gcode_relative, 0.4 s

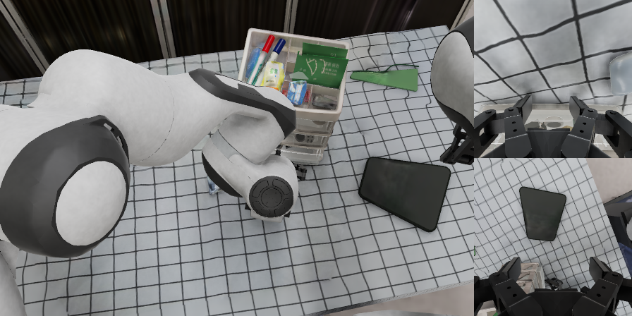R 300 -396 326, 2 -1 -100, -90 44 -2, 85. L 441 -176 22, 54 -22 -81, 38 92 1, 50. Camera 50 -8 880, 44 -9 -89, -19 -98 0

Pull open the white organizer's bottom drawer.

T2 G91 G1 X-8.1 Y3.5 Z2.6 A0.0 B0.0 C0.0 S50.1
